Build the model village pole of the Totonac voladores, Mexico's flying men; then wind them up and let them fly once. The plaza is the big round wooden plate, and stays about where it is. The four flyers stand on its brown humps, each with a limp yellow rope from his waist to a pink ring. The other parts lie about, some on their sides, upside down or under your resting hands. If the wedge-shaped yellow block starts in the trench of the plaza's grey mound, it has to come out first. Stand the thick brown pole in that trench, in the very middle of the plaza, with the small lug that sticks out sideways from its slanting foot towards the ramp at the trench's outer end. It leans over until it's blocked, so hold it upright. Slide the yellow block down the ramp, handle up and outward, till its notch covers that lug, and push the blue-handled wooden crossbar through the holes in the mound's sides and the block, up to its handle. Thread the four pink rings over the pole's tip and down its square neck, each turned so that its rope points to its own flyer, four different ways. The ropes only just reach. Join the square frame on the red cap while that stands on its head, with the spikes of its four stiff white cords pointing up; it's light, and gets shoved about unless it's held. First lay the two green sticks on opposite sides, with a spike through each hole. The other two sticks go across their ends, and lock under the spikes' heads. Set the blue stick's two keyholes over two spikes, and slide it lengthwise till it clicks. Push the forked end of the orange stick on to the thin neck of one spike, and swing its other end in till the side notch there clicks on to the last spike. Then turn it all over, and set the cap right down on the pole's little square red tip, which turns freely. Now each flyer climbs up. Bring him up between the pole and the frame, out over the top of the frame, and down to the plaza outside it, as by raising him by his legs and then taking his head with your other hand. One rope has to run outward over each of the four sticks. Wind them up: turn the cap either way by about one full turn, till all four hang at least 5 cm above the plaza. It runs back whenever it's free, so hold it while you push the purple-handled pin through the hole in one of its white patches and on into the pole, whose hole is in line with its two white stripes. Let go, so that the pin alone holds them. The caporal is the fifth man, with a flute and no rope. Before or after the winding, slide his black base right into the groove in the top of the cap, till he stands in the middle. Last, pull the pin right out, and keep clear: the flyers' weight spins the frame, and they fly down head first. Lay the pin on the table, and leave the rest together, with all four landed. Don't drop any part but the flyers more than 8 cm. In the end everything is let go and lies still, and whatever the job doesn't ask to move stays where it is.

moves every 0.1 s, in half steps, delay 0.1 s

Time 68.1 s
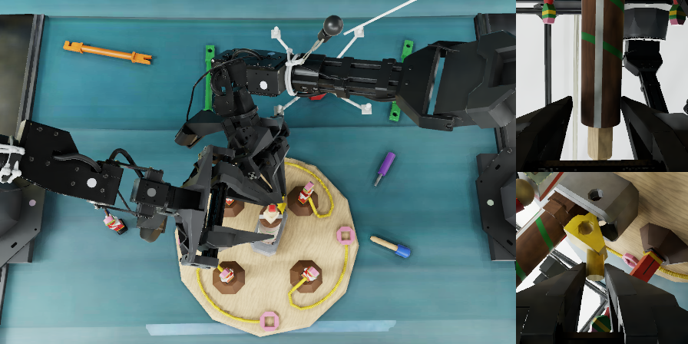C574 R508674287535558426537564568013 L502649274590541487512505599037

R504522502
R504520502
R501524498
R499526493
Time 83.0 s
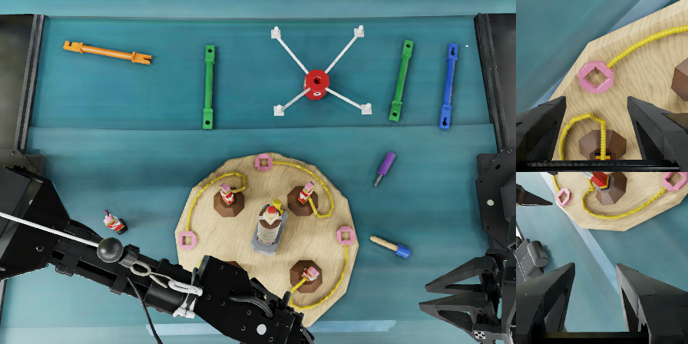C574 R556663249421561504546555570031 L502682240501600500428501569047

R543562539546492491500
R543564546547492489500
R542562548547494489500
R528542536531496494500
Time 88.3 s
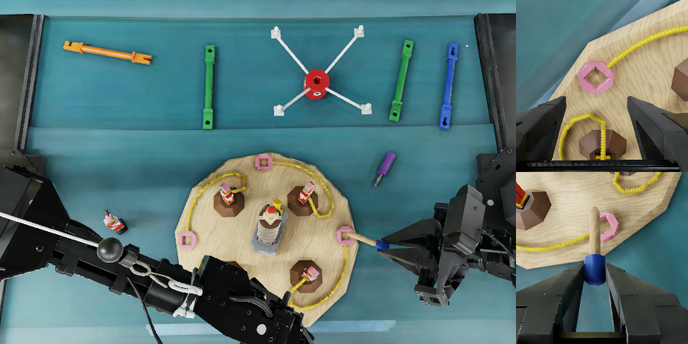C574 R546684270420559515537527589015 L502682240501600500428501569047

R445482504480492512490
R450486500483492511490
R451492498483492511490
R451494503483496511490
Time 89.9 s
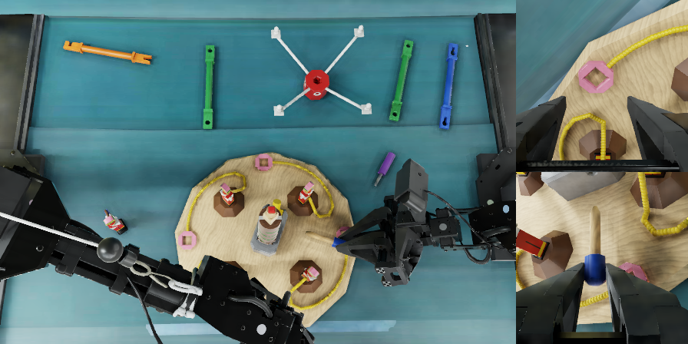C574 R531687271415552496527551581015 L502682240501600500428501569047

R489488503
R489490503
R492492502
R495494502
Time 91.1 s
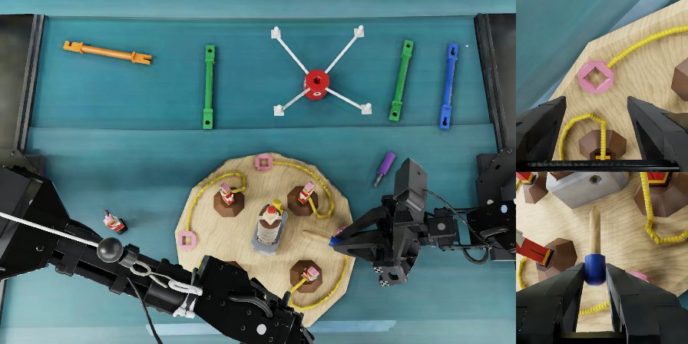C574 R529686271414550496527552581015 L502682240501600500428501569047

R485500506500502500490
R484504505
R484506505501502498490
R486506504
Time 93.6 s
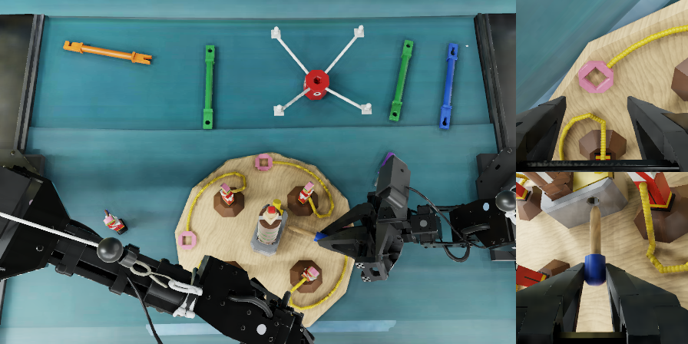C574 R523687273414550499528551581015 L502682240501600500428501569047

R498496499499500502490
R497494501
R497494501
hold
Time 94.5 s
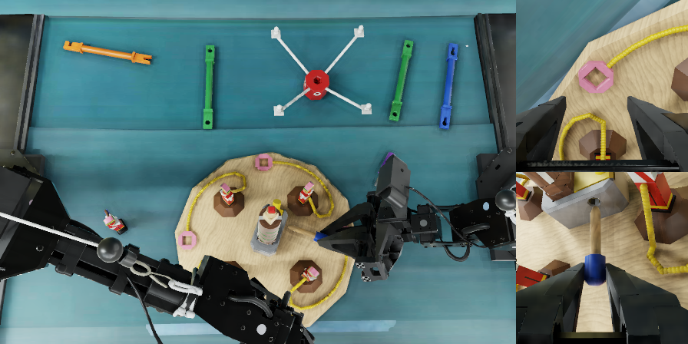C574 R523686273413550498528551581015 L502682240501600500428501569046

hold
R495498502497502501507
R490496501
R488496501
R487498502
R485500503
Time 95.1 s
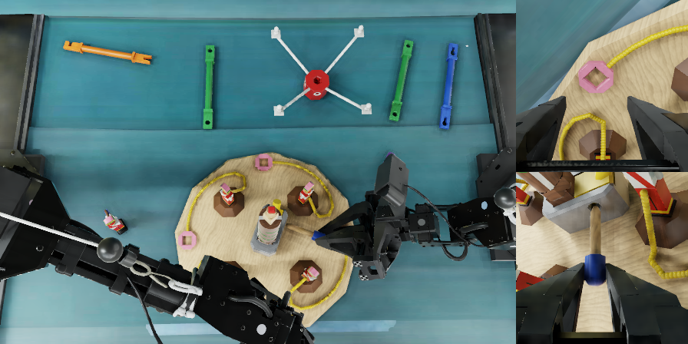C574 R522686273413549498528552581015 L502682240501600500428501569046

R485502506
R485502506
R484500505
R483498507
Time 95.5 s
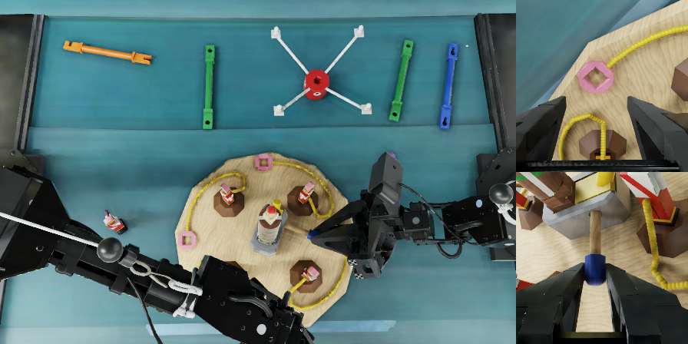C574 R520686274413550498528552581015 L502682240501600500428501569046

R483500507
R481498506
R483498507
R483500507
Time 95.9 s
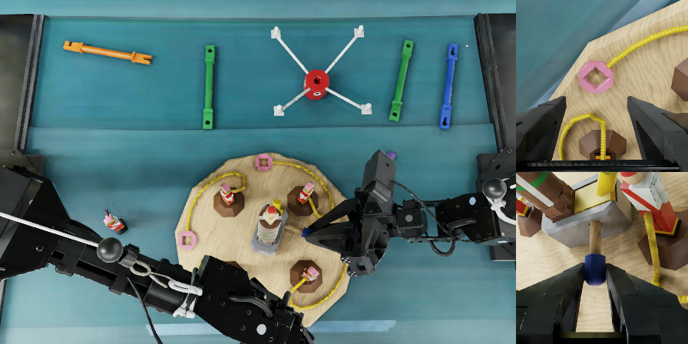C574 R518686275413550498528552581015 L502682240501600500428501569046

R481500506
R483498507
R484500505
R481500506
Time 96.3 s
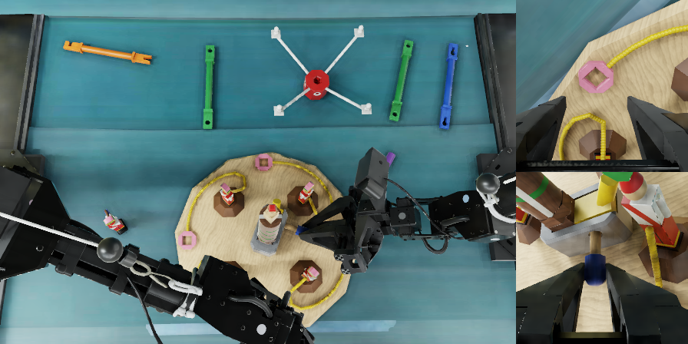C574 R516686276413550498528552581015 L502682240501600500428501569046

R484498505
R483498507
R483500507
R483500507
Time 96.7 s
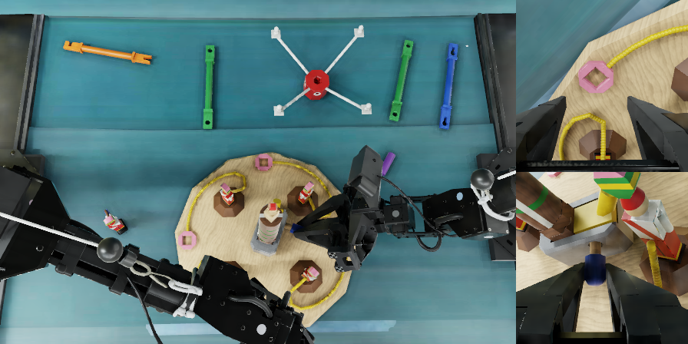C574 R513686276413550498528552581015 L502682240501600500428501569046

R481500506
R481500506
R500500500
R500500500
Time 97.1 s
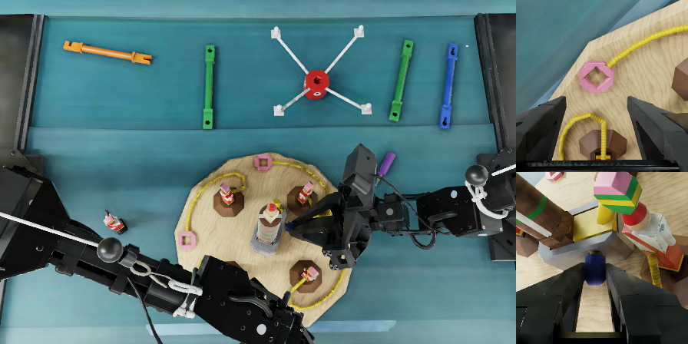C574 R512686277413550498528552581015 L502682240501600500428501569046

hold
hold
hold
R502500501500500500514
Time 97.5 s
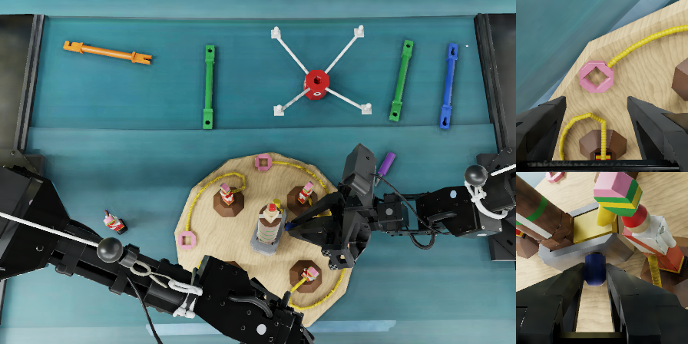C574 R511686277413549498528552581015 L502682240501600500428501569046

R500500500500500500511
R500500500500498500505
hold
hold
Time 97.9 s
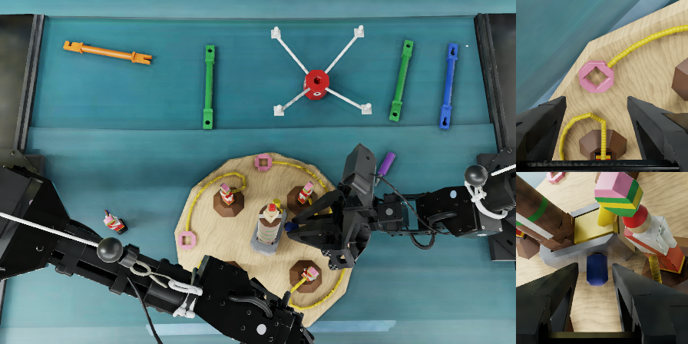C574 R511686277413549498528552581026 L502682240501600500428501569046

hold
R514502496
R520500493
R521498491
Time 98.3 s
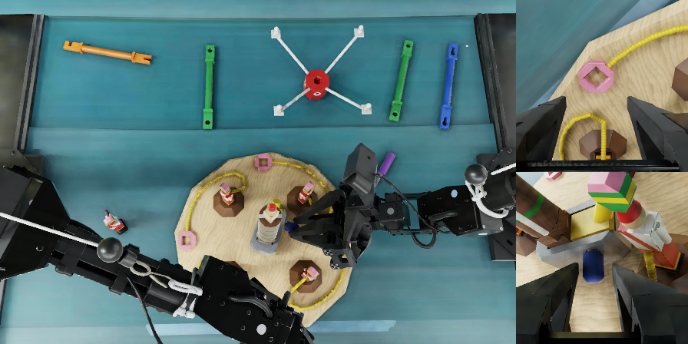C574 R513686277413550498528552581026 L502682240501600500428501569046

R511494488
R511492488
R513492489
R514492487
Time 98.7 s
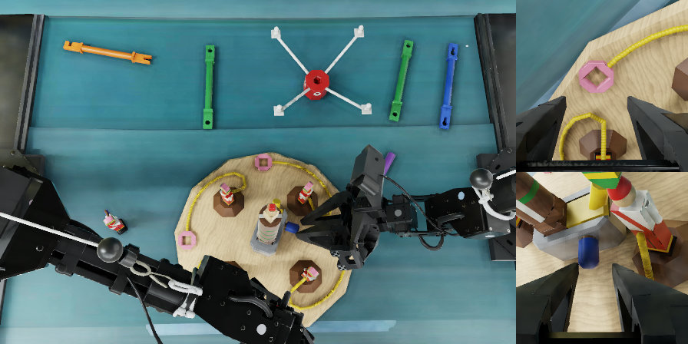C574 R515687277414550498529552580026 L502682240501600500428501569046

R514492487
R513492489
R506492489502498501474
R502492492502498501474
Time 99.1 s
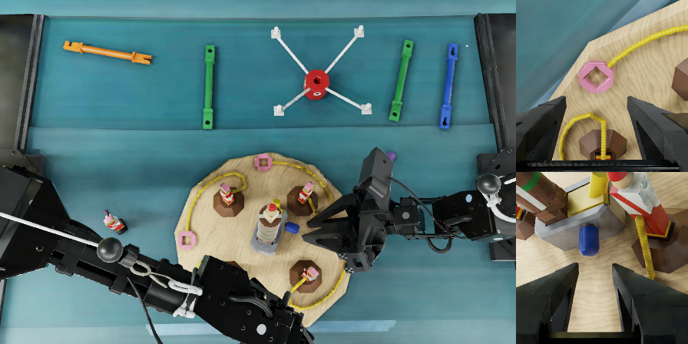C574 R518687276414550499529553580019 L502682240501600500428501569046

R499492493502498501488
R499494493
R499494493
R500494491
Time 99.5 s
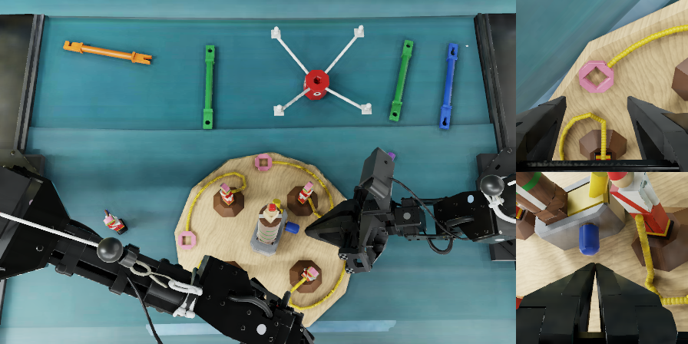C574 R518686276414551499530552580000 L502682240501600500428501569046

R499494493
R499498497
hold
hold
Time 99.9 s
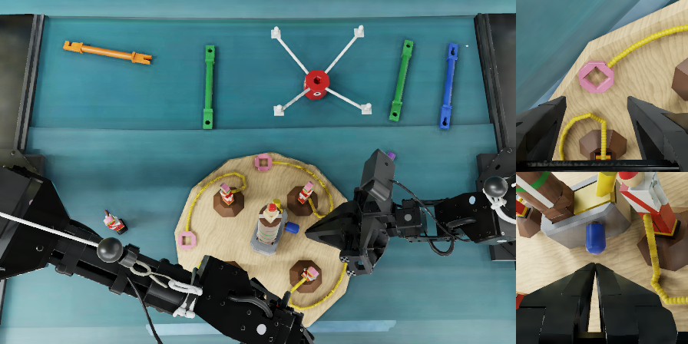C574 R518686275414550498528552581000 L502682240501600500428501569046

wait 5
R495500502
R490500506
R484500505
R478498506
R478500506
R478504506
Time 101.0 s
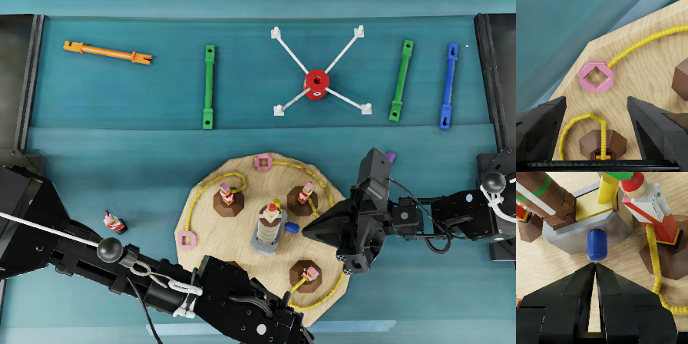C574 R516685275413550498528552581000 L502682240501600500428501569046

R478504506
R478504506
R483504507
R500500500500500500500
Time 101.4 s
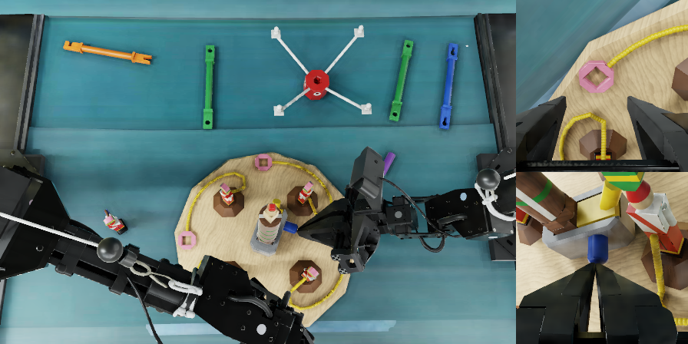C574 R515686275414551497527551582000 L502682240501600500428501569046

R500500500
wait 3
L500512500497500501500
L502520501
L502524501
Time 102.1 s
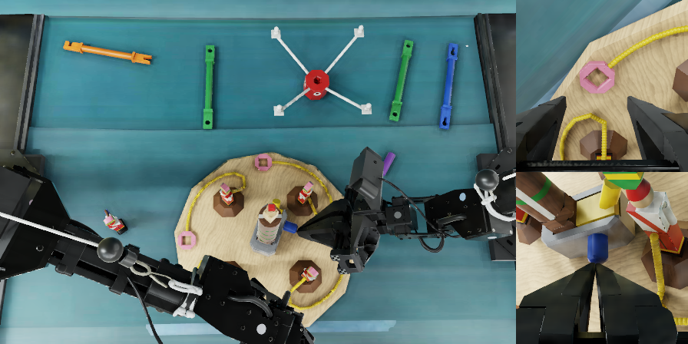C574 R515686275414551497527551581000 L502682240501600499428502569046

L501528503
L497532501
L497536501
L495532502
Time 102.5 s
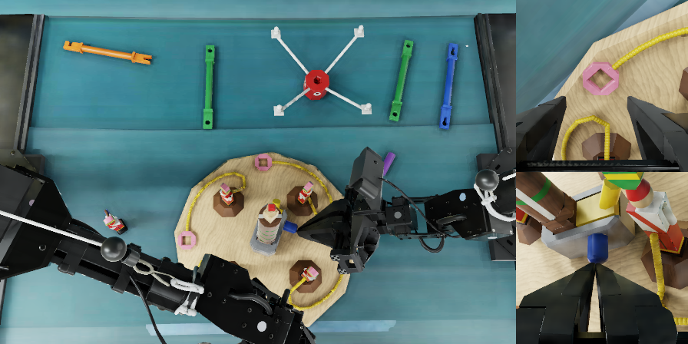C574 R515686275414551497528551581000 L503684240503600498427503569046

L496530503
L495530502
L495528502
L495526502
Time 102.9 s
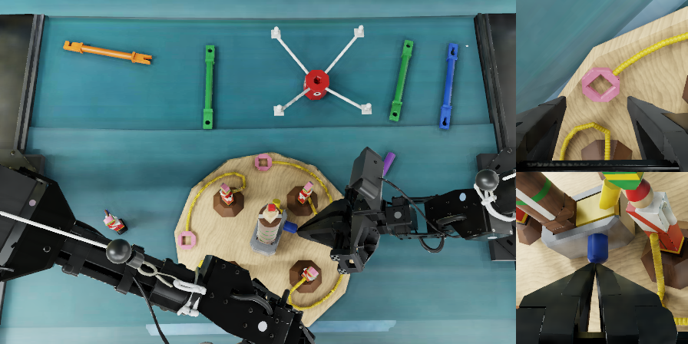C574 R515686275414551497528551581000 L503686240503600498427503569046

L495522502
L495520502
L496518503
L496518503
L496518503
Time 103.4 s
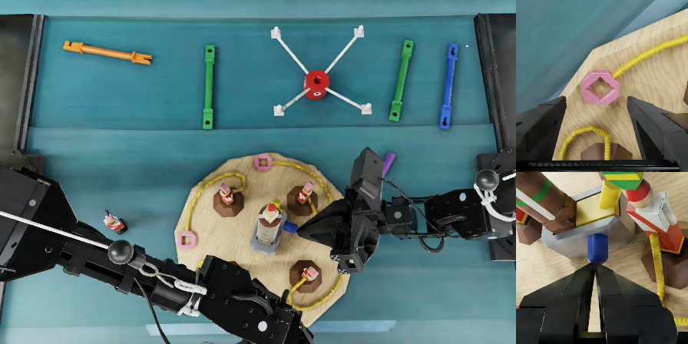C574 R515686275414551497527551581000 L503687240502600498427503569046

L496512500
L497506501
L499504502
hold
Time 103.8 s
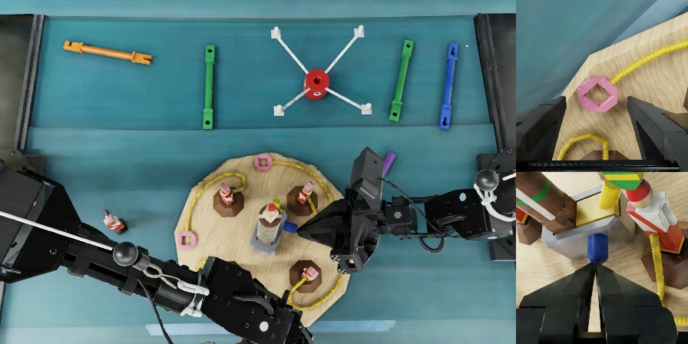C574 R515686275414551497527551581000 L502689240501600499428502569046

hold
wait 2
R524482502500498500514
R546464507499500497505
R557462508
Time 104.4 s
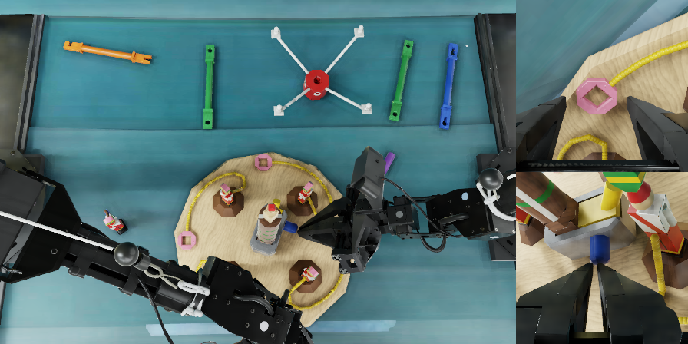C574 R516684276413550497527552581005 L502689240501600499428502569046

R555478532495506488500
R552490555492512482507
R551494573490518476508
R552496576493520476510 L500500500500502500475
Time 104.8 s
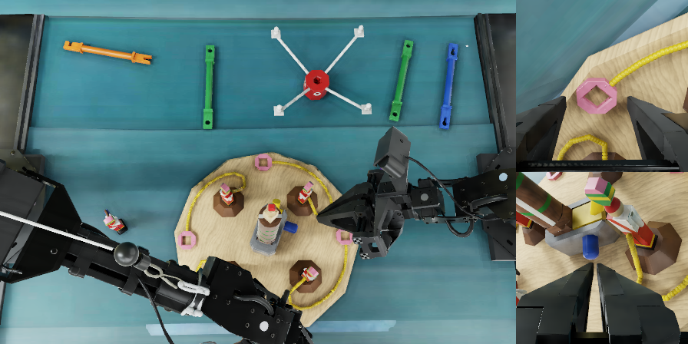C574 R523678282416554499533553578004 L502689240501600499428502569046

R551498573493520476506 L501498498500502500475
R550500571493520476500 L500500500500500500487
R550500572494520474506 L500500500500500500493
R549500574495520475506 L500500500500500500493
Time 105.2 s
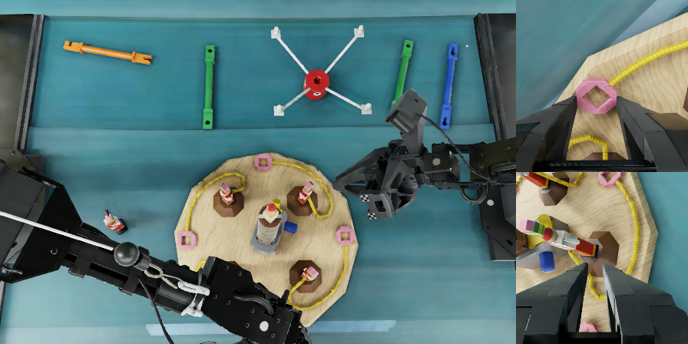C574 R530675295423564507549552570012 L502689240501600499428501569029

R540496569496518478500 L500500500500500500493
R530498562501518478510 L500474500
R520498543493510480510 L498476499
R518496551488510475505 L501454498
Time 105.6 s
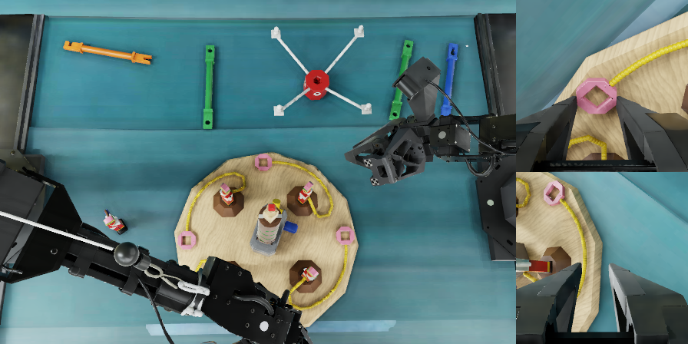C574 R536674307433573516563544564023 L501689240500600499428500569029

R491502529481506472506 L482434490499494497490
R461506509481500472506 L468414483498488495490
R451514485487490473500 L460418478498488495490
R447516480493488471506 L447428476498490495490
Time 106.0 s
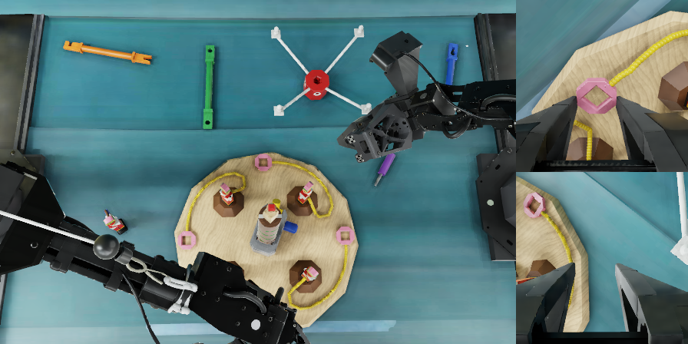C574 R532673312445583511570539560031 L498681241499600500424499565029

R442518480494486469505 L439430478500488496490
R446516482496486470500 L442432482499488497490
R443514483498488470505 L443436501499486497490
R440514481501488469505 L443440521499484497490
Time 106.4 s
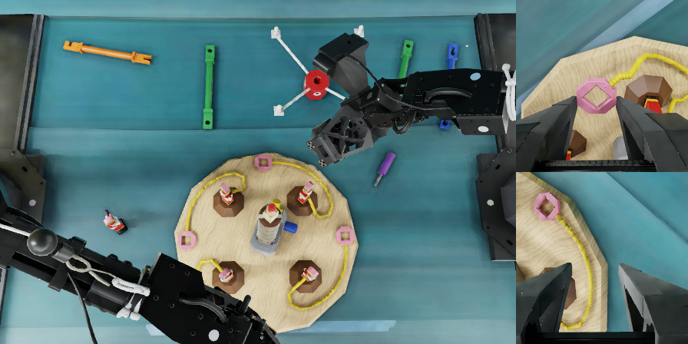C574 R522675310458591506571529564037 L488672239500600500419500558029

R442514480502488471500 L448446529499484497490
R440512481505490471500 L453450541499484497490
R436512484507492470500 L455456553499482497490
R436510484509492471500 L460458558499482497490
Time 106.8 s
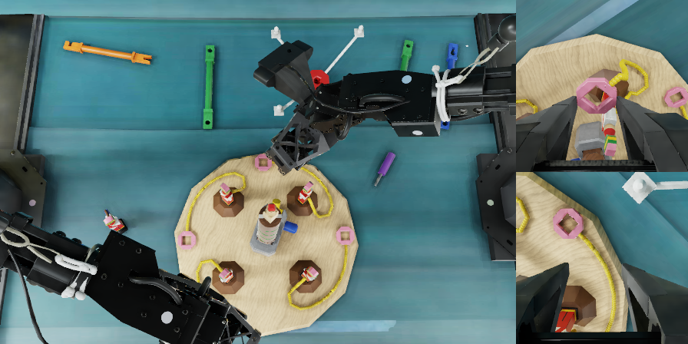C574 R511678309474596505571515569041 L479664244500600500414500550029

R456520485507494479500 L461458559499482497490
R472530489505498487500 L459458560501480498490
R483532493505500491500 L461462556501482498490
R492518493504500493500 L480452553501480498490
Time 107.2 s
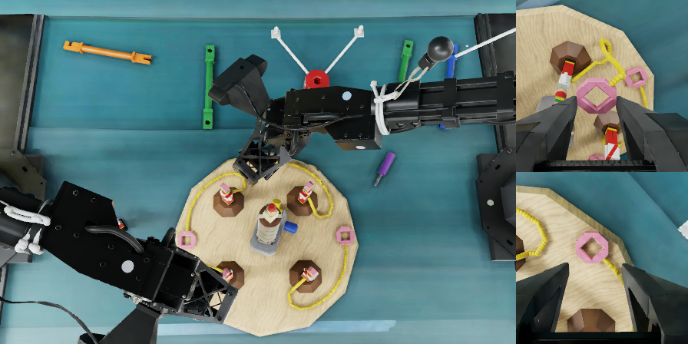C574 R502682307485598508569505572041 L472657255501600500408501540029

R499504493 L497440551500478500490
R504496493 L506442544500478500490
R506494494 L529432531499480497490
R506496494 L544426519498480495490
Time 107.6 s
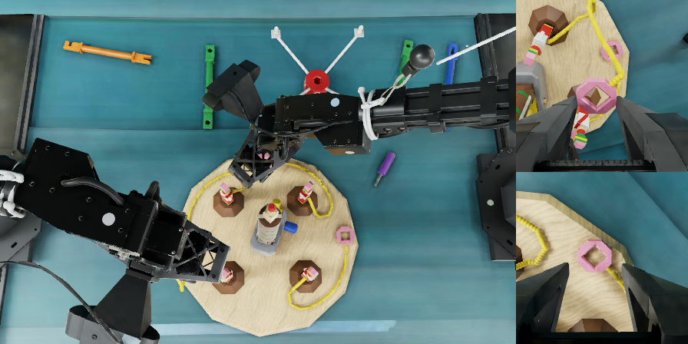C574 R502684307486599510569503572041 L471649263500600500404500528029

R503494495 L549432515499482497490
R502494496 L551438514501482498490
R501494498 L553436515500480500490
R500494500 L551438514501480498490
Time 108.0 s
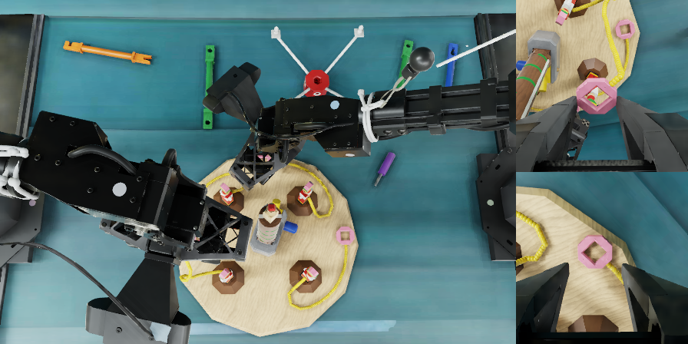C574 R502684306488599510569502572041 L478637266501600500402501517029

R500496500 L555440516501482498490
R500496500 L558440518499482497490
R498494499 L552450517501484498490
R498494499 L550470516501486498490
